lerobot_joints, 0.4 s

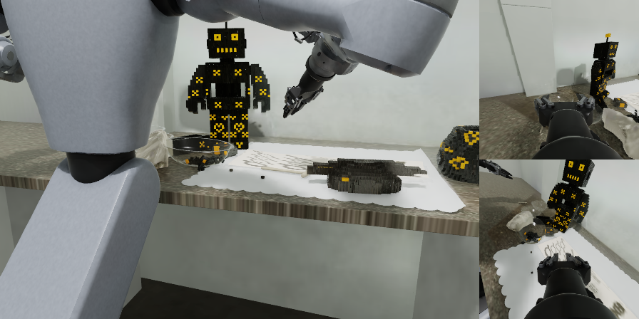R joints -119 37 85 130 31 -26 -49, 351 -304 156, 62 45 -64, 73 -64 26, 25. L joints 100 -62 -73 -135 -40 35 22, 416 330 221, 92 -26 -29, -27 -96 -1, 90. Camera -607 -448 270, 93 27 -24, 28 -96 0
{"right_j1.pos": -119.5, "right_j2.pos": 36.5, "right_j3.pos": 84.8, "right_j4.pos": 130.4, "right_j5.pos": 31.0, "right_j6.pos": -26.1, "right_j7.pos": -49.3, "right_grip.pos": 28, "left_j1.pos": 100.1, "left_j2.pos": -61.5, "left_j3.pos": -73.0, "left_j4.pos": -135.4, "left_j5.pos": -39.8, "left_j6.pos": 34.7, "left_j7.pos": 22.3, "left_grip.pos": 100}

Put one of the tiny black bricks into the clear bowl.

{"right_j1.pos": -125.3, "right_j2.pos": 26.6, "right_j3.pos": 90.2, "right_j4.pos": 130.1, "right_j5.pos": 25.0, "right_j6.pos": -25.2, "right_j7.pos": -57.1, "right_grip.pos": 26, "left_j1.pos": 100.1, "left_j2.pos": -61.5, "left_j3.pos": -73.0, "left_j4.pos": -135.4, "left_j5.pos": -39.8, "left_j6.pos": 34.7, "left_j7.pos": 22.3, "left_grip.pos": 100}
